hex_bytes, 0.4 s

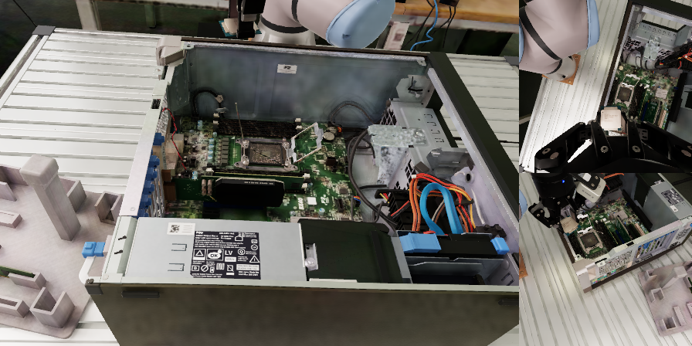R -5 272 544, 0 100 0, 30 0 -95, 44. Camera 492, 6 73 68, 100 -8 0

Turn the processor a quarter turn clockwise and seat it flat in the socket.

8709138028048018FDF56
